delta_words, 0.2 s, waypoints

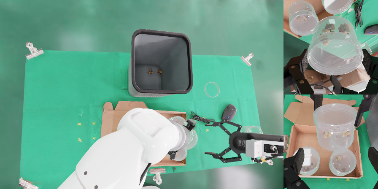R 373 623 -45, -79 61 8, 1 -11 99, 97. L 302 632 -41, 55 83 -7, 53 -28 80, 83. Camera 850, 21 96 18, 98 -21 0

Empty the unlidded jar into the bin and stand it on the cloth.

R left 4 up 2 away 2 tipaway 0 L right 0 close 17
